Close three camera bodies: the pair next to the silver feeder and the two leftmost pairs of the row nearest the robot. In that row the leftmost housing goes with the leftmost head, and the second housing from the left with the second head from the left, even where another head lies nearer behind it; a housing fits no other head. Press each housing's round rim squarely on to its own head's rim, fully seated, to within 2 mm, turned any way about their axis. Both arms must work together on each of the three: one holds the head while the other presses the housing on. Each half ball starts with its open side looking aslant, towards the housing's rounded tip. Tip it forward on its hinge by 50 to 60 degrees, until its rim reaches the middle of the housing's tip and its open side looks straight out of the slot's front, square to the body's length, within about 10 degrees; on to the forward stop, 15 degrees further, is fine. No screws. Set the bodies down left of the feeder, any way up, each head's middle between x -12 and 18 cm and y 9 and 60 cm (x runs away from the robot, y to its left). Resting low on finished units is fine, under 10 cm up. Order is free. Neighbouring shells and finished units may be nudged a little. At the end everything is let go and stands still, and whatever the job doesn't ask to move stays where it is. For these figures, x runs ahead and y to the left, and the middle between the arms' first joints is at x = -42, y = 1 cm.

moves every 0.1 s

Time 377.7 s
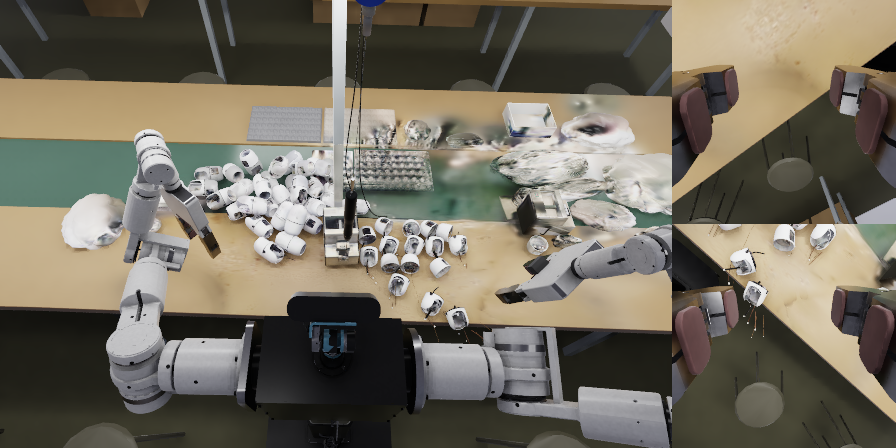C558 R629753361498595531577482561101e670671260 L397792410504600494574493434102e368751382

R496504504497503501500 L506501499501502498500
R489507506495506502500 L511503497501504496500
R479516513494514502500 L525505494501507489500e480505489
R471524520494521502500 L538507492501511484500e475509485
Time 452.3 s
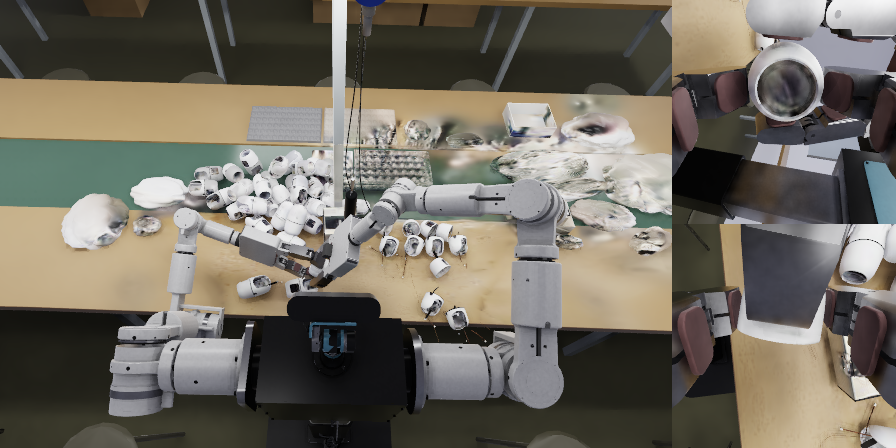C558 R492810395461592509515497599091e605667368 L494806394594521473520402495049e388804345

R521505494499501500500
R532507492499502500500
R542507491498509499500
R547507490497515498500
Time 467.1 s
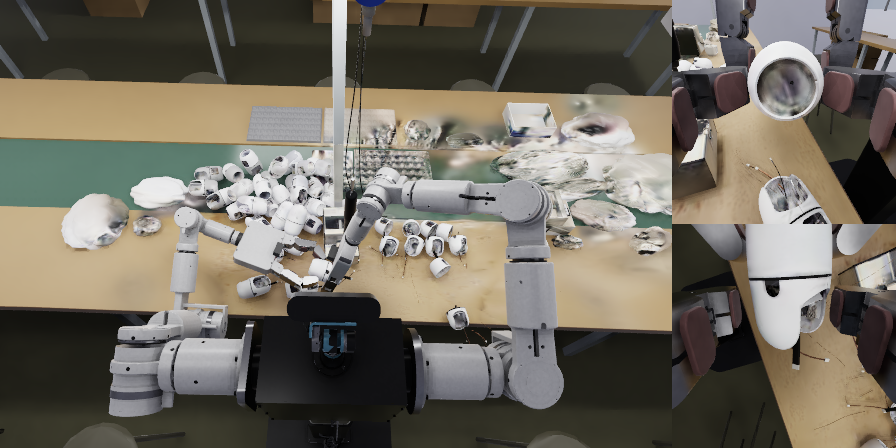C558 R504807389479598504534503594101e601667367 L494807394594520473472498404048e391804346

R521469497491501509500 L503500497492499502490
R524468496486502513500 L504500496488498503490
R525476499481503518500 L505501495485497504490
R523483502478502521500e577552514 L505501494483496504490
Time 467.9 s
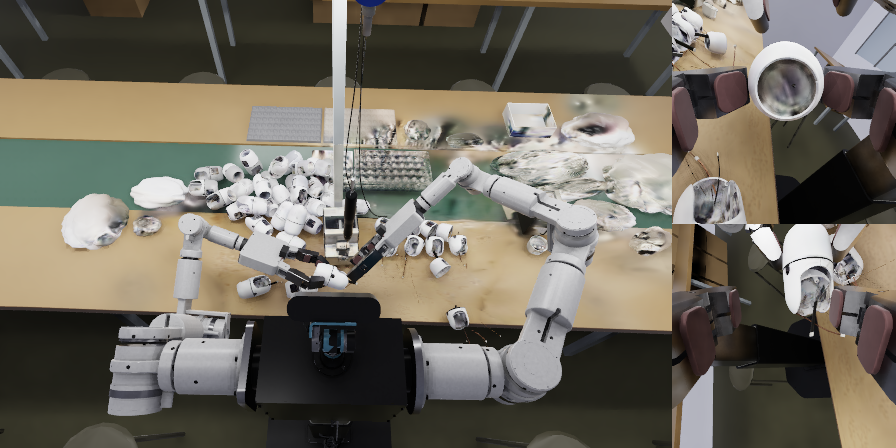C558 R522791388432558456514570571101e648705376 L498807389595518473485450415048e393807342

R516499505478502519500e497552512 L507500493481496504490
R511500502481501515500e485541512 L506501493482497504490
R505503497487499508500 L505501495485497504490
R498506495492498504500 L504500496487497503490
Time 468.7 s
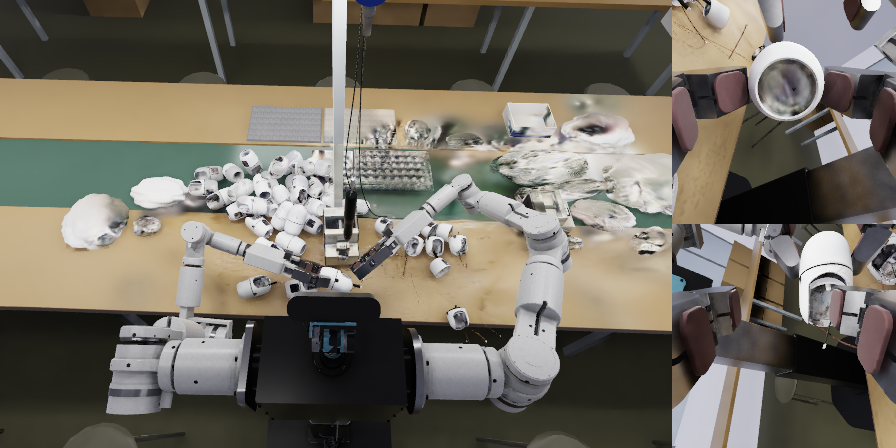C558 R523792385424531443498586550101e639722383 L501807386595517474496425435048e395809337

R498502498500498499500
R498501499
R498501499
hold
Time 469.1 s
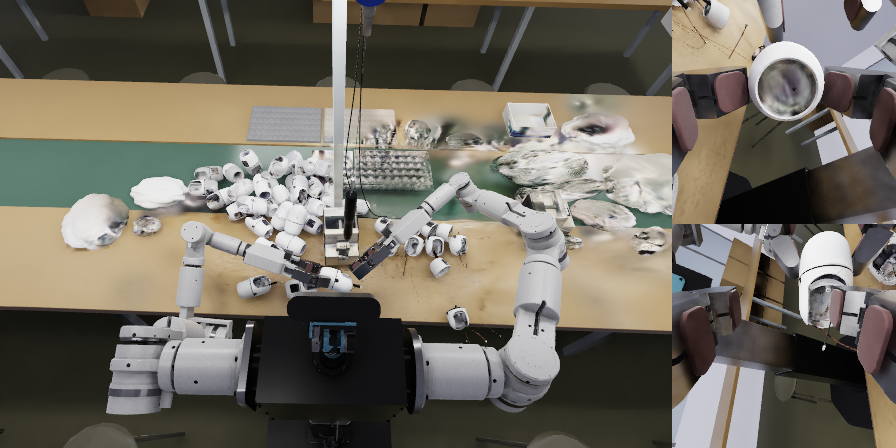C558 R522792386425532442497586551101e637721383 L501807386595517474495425435048e395809337

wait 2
R498500497503499498500
R496501493506498496500
R494500489508497495500
R494500488509497495500
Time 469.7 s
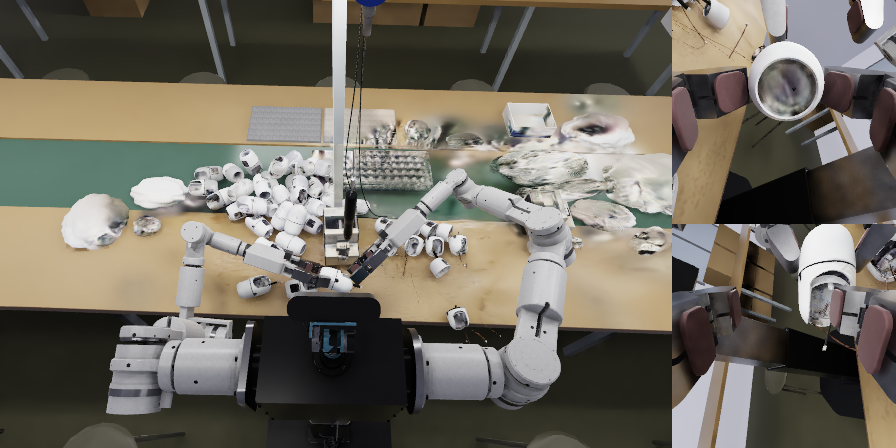C558 R521793382429542443501581558101e637714382 L501807386595517474495425435048e395809337

R492501489506497496500
R491502492503496497500
R490504493501496497500
R489505493500497497500
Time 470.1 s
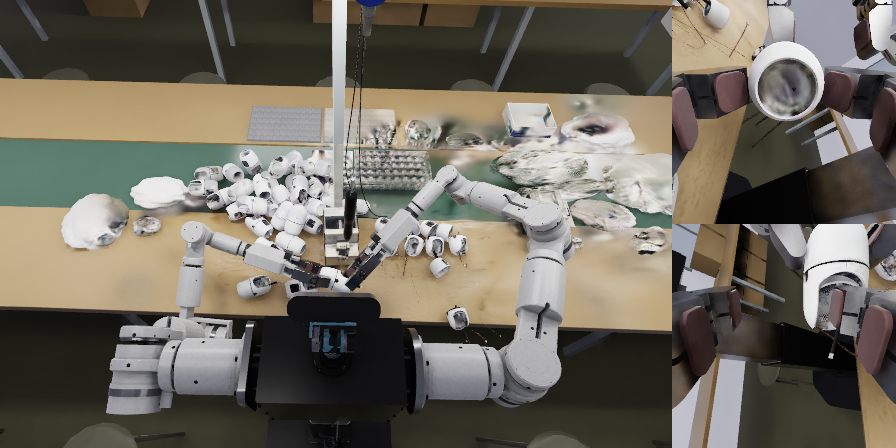C558 R517794379434547441501579562101e634710383 L501807386595517474495425435048e395809337

R492505493
R494505493
R496504495
R497503495
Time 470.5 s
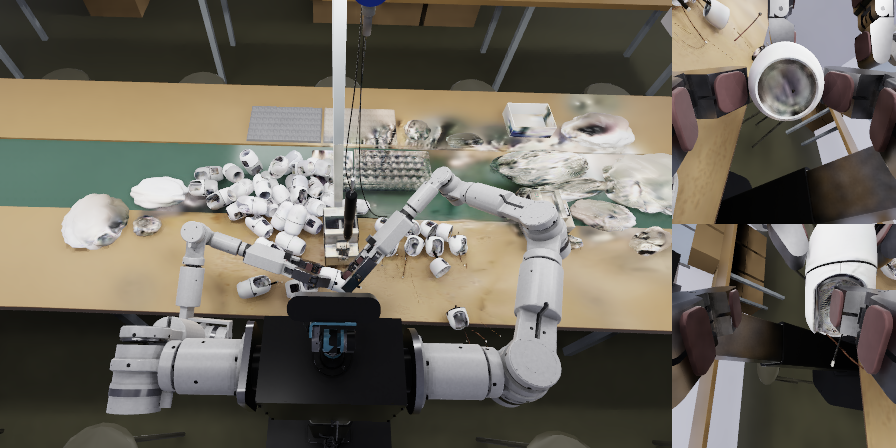C558 R514796377435548441502579562101e632710383 L501808386595517474496425435048e395809337

R498502497
hold
hold
hold
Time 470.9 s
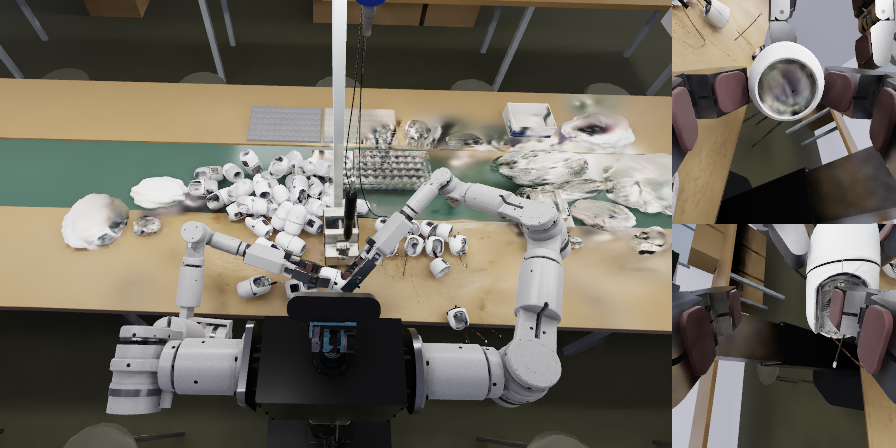C558 R514796376435548441502579562101e632710384 L501808386595517474496425435048e395809337

R499502499
R498503497501499500500
R498504495501497499500
R498504495500497497500
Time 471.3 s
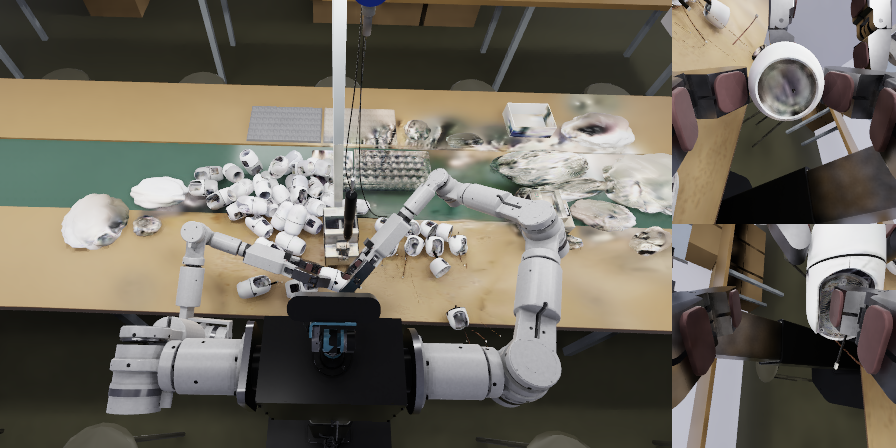C558 R513798375437549440502578562101e631710384 L501808386595517474496425435048e395809337

R498504495500497497500
R498504495500497498500
R501503497
R503502498500499499500
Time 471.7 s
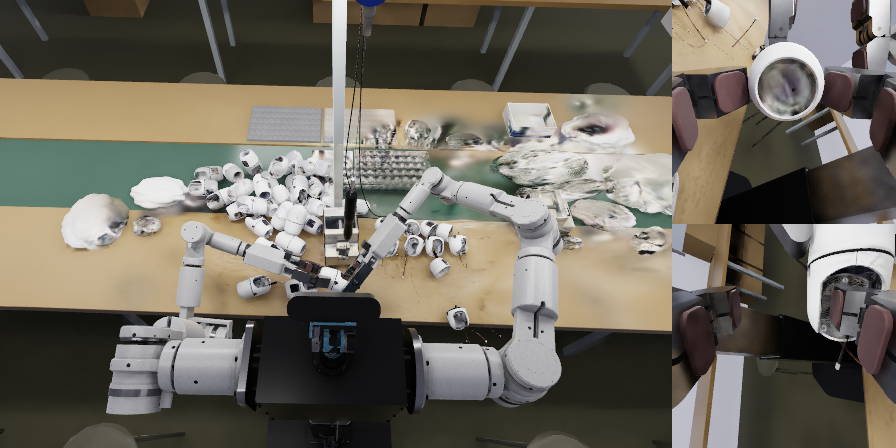C558 R513799373441551438502578562101e627710385 L501808386595517474496425435048e395809337

R505498502500501501500
R506495506500503503500
R508491511500504503500
R509489514500504503500
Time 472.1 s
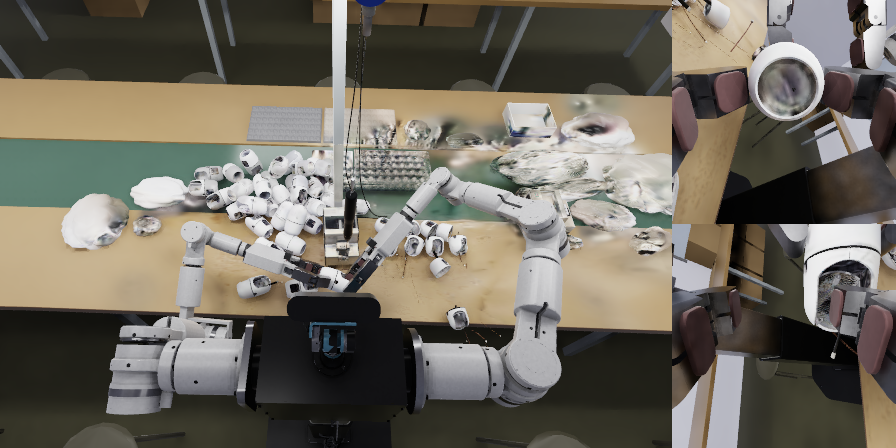C558 R516797376437549440502578562101e633710383 L501808386595517474496425435048e395809337

R514487517500506505500
R519487517500508506500
R520489515500508506500
R518490512500508506500
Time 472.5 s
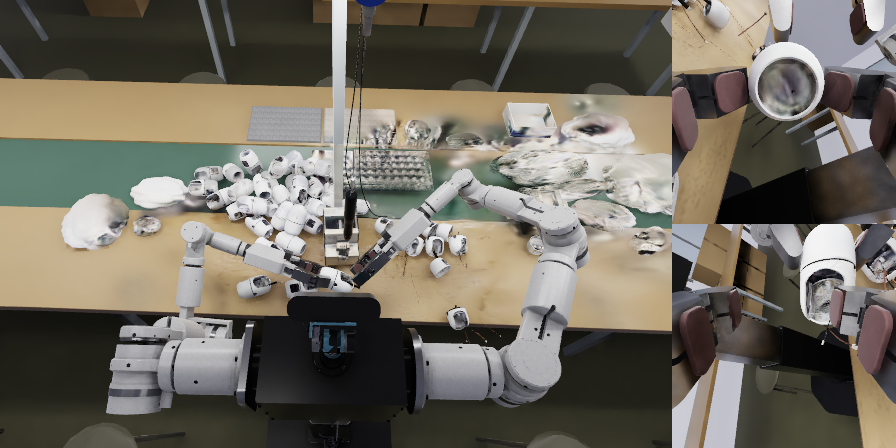C558 R524791383427544447502578562101e644709379 L501808386595517474496425435048e395809337

R510495506500505503500
R504499502
hold
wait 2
R506500499502499499500 L494500501
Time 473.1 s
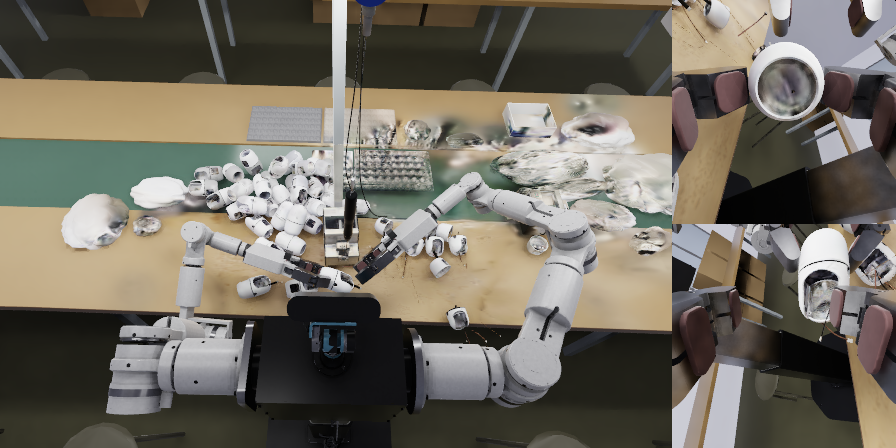C558 R526791384425543450502578563101e649709376 L501807385595517474495424435048e394810337

R512500500503499498500 L487499503501499500490
R527498500508498496500 L472501504505497500490
R541498500512497494500 L459503505507496500490
R551496501515496493500 L448507504510493500490
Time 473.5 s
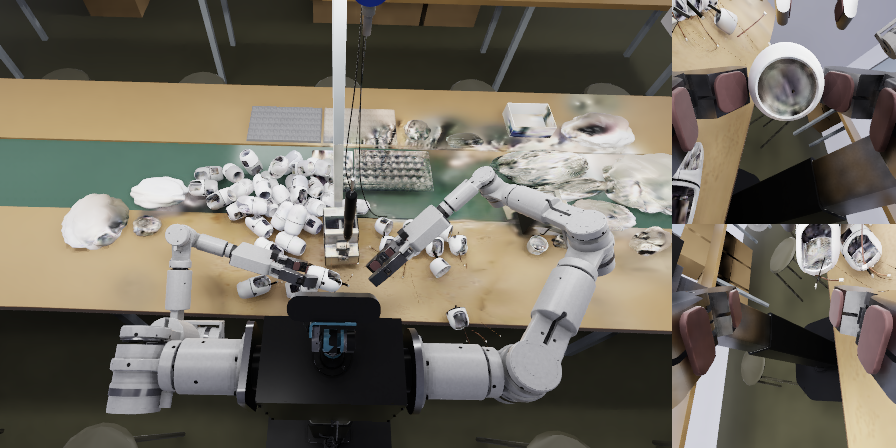C558 R539790383430554453505569572101e655700370 L488808387596518480498430428048e388810333

R556496501516496492500 L441509504513492500490
R557495501516496491500 L440511503512492501490
R558496501517496491500 L441510503512491501490
R559496501517496492500 L440510502513491501490
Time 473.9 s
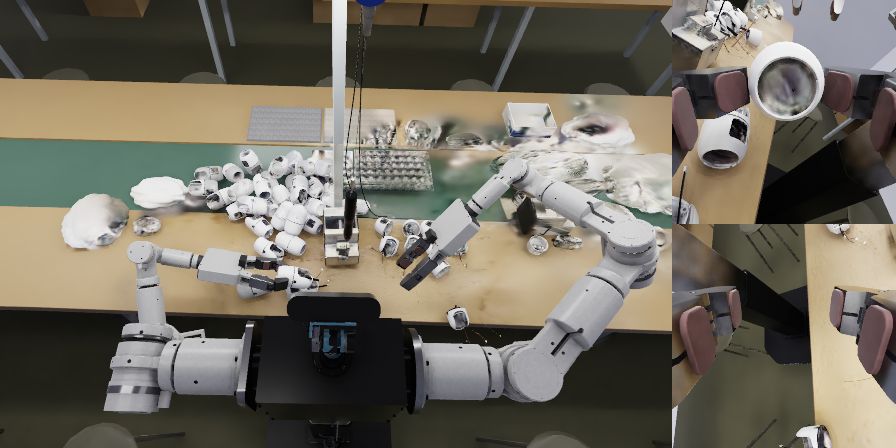C558 R563790382442573464507549587101e665686354 L463811389598521495507446416048e377811321

R560495500517496492500 L439511503513491501490e486501473
R559495501517496491500 L439511503513491500490e489500476
R558495501517496491500e522482447 L439509504513491500490
R557496500517496492500 L439510503513491500490
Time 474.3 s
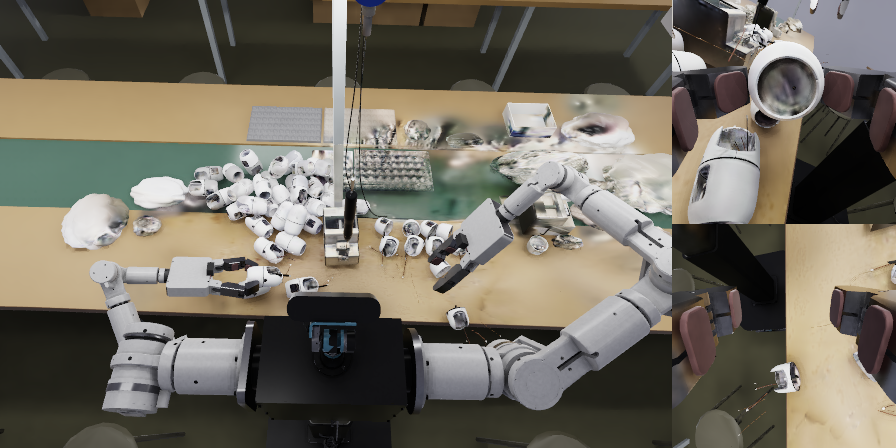C558 R589788382455587480506525597101e676679333 L438815390597520512518464408048e370811311

R557496500517496492500 L439510503513491500490
R551496500515496493500 L439510503513490500490
R545496500514497493500 L438510503513490500490
R531497500510498495500 L438510502512491500490e486494496
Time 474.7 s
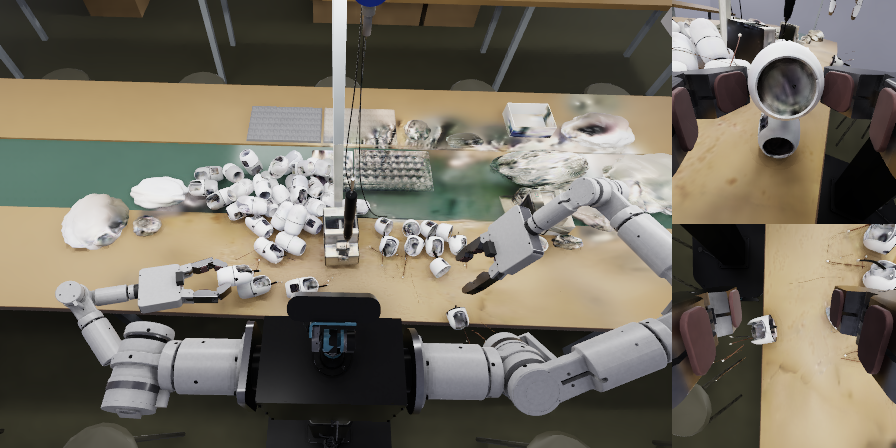C558 R609787382466594497502504600101e684679313 L412820392595516528531483406049e364809305

R518497500506499498500 L439509503513491500490e484492501
R508499500 L447513504512492500490
R502499501 L455519503509493500490
L471526502505496500490
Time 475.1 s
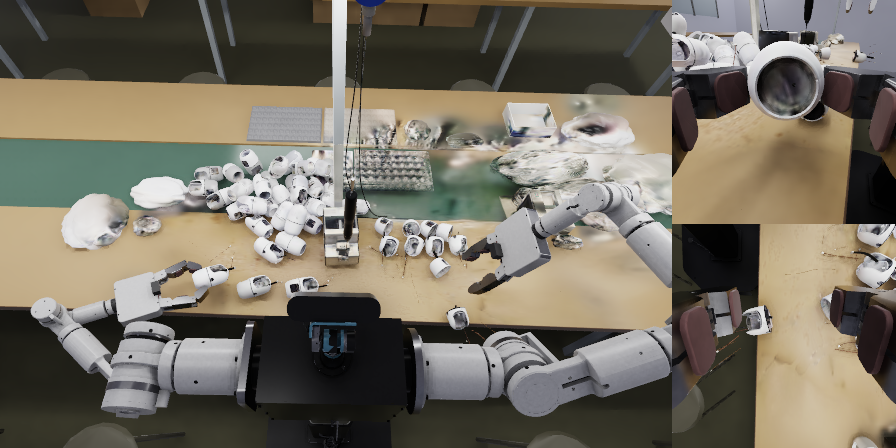C558 R613787382467594501502500600101e685681308 L391827393591510540541499409049e358805306

L483531501503498500490
L493531503
L498530505
L500522507
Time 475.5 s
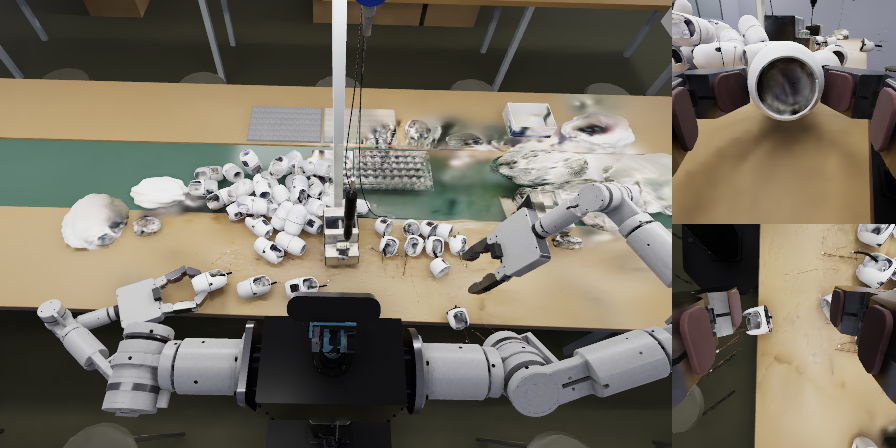C558 R613787382467594501502500600101e685681308 L388840395590510542542501409049e353803309

L500515508
L500509506
L500505503
L500502501
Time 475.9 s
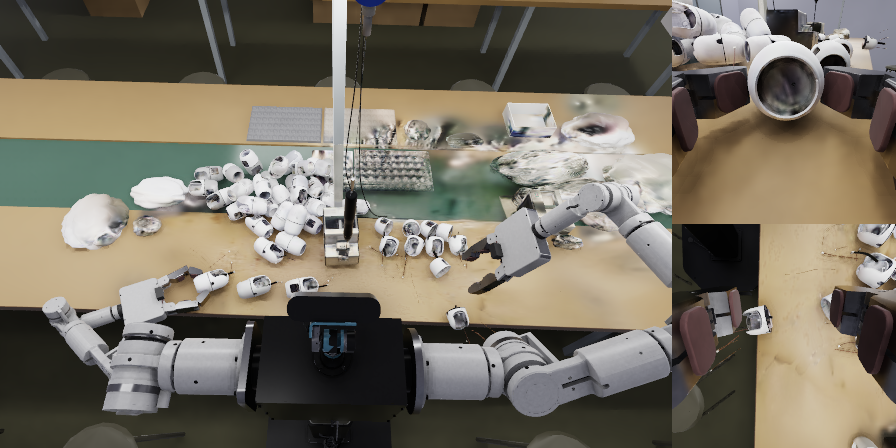C558 R613787382467594501502500600101e685681308 L389843397590509542542500409049e352801313

hold
hold
hold
L500499501500500500540
L500500500500500500540
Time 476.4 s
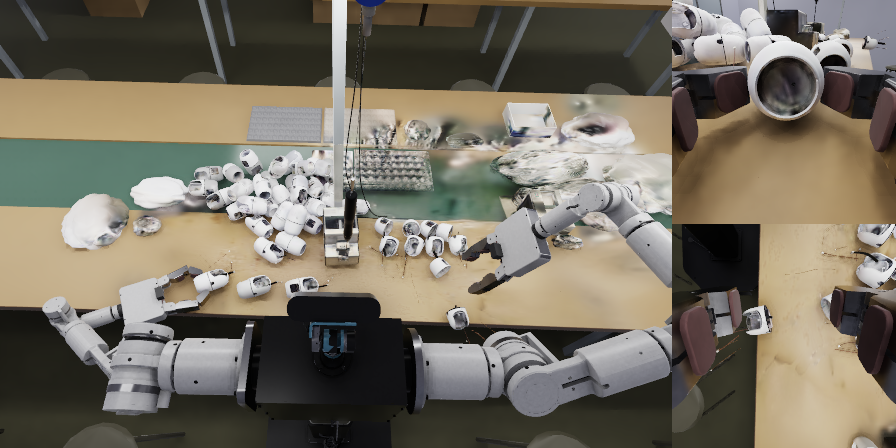C558 R613787382467594501502500600101e685681308 L389843397590509542542500409064e352801313

L500500500500500500540
L500500500500500500525
L500500500500500500526
L500500500500500500509
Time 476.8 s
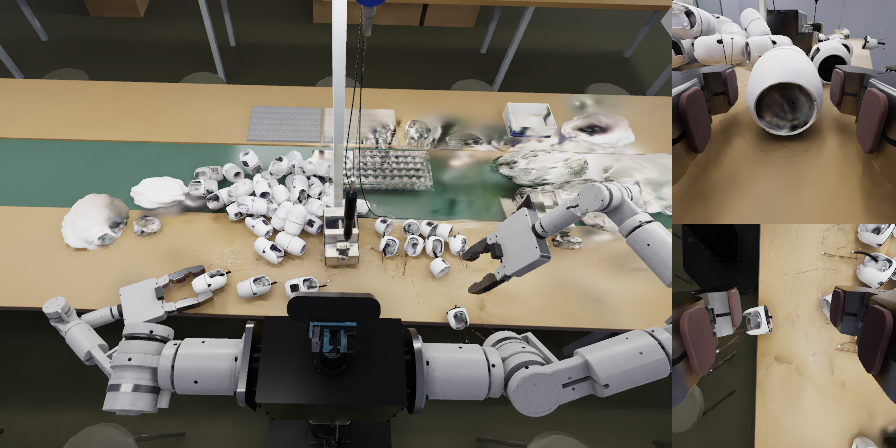C558 R613787382467594501502500600101e685681308 L389843397590509542542500409102e352801313

hold
hold
hold
hold
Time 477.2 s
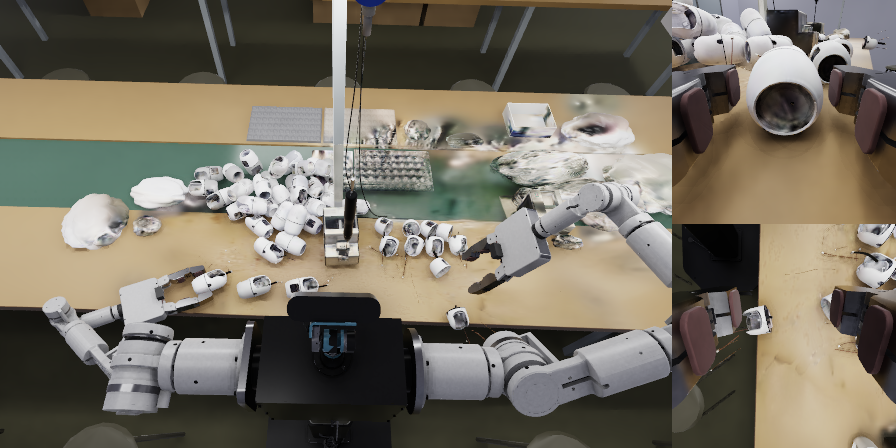C558 R613787382467594501502500600101e685681308 L389843397590509542542500409101e352801313

hold
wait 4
L499495499
L497489499
L495476498
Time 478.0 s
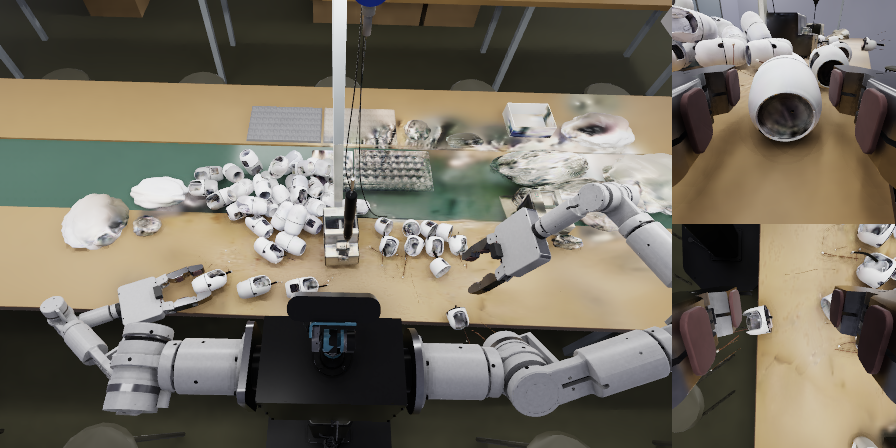C558 R613787382467594501502500600101e685681308 L388839397591509541542500409101e352801312

L493466497
L493458497
L495453497
L497464498
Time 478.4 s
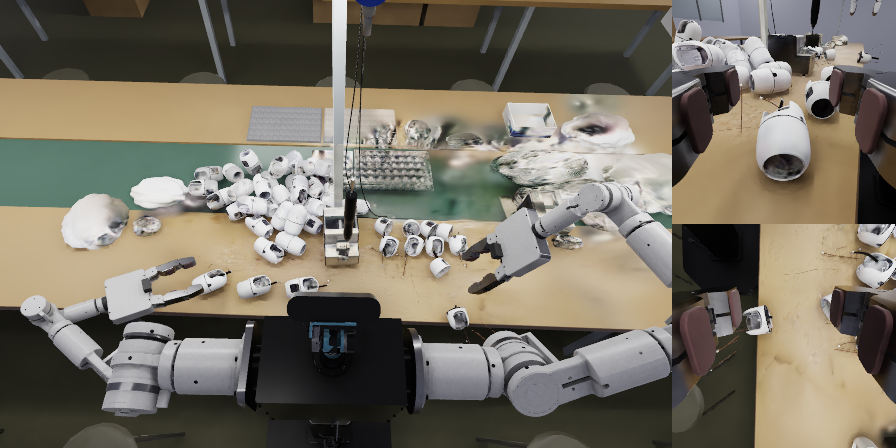C558 R613787382467594501502500600101e685681308 L385821396591509542542501409101e353802308

L499478499
L499490500
L500497500
hold
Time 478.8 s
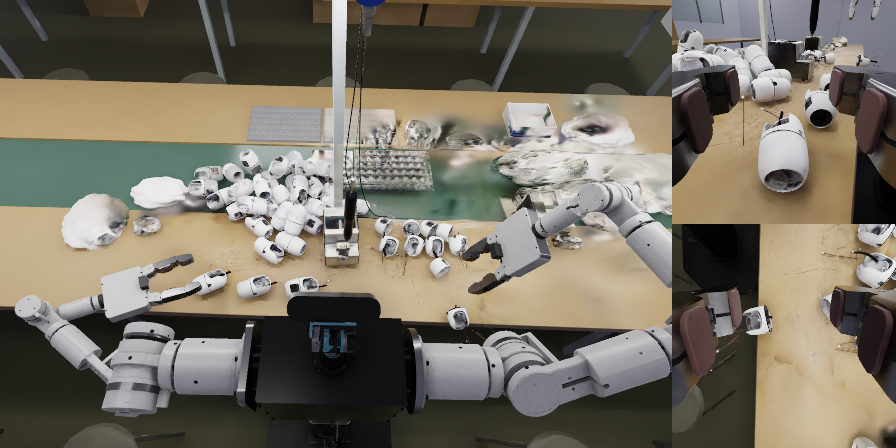C558 R613787382467594501502500600101e685681308 L385817396591509541542501409102e353802308

hold
hold
hold
hold
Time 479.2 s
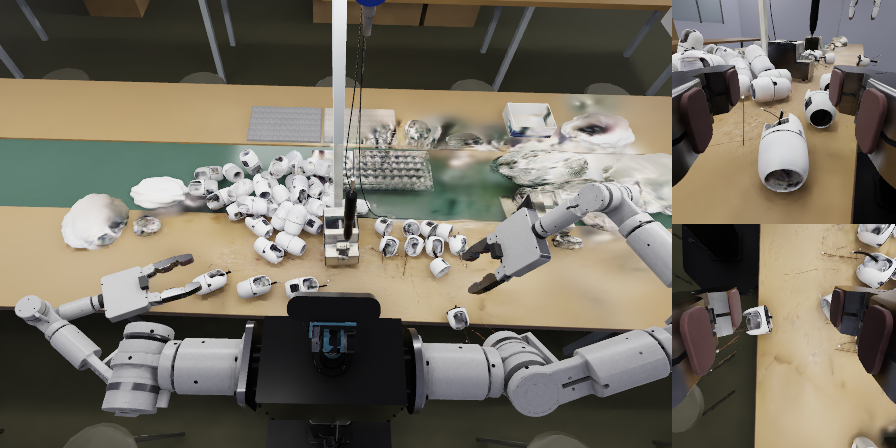C558 R613787382467594501502500600101e685681308 L385817396591509541542501409102e353802308

hold
hold
hold
hold
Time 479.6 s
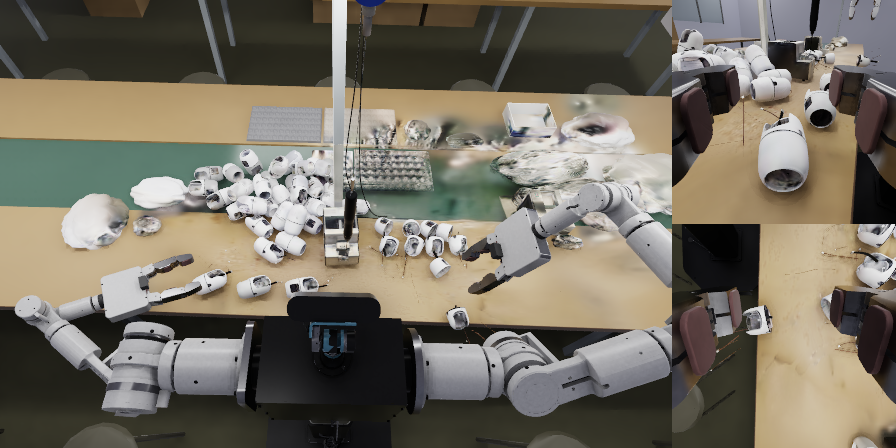C558 R613787382467594501502500600101e685681308 L385817396591509542542501409102e353802308

hold
hold
hold
hold
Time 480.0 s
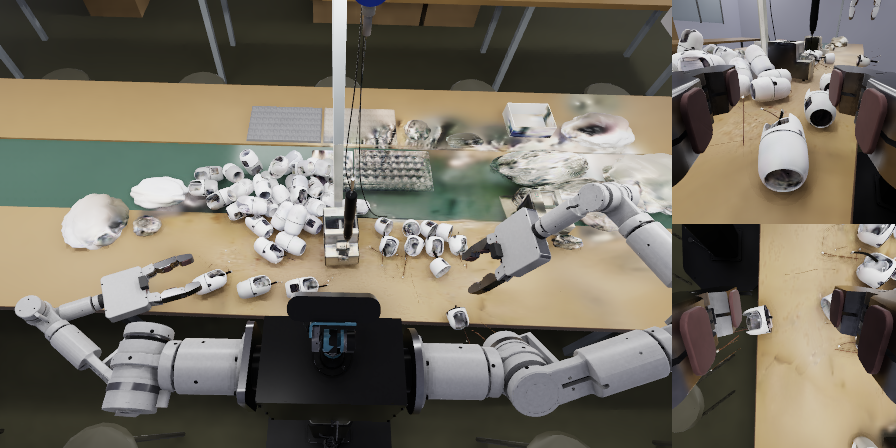C558 R613787382467594501502500600101e685681308 L385817396591509541542501409102e353802308

done
